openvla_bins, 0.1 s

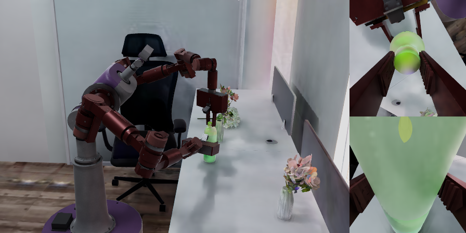R 179 131 1979, 48 -10 87, 87 18 -46, 60. L 179 31 1941, 0 94 34, -69 -25 68, 29. Base. Camera 902, 0 -94 -34

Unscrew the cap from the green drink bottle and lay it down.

128 128 128 128 128 128 52 128 128 128 128 93 115 0 128 128 128
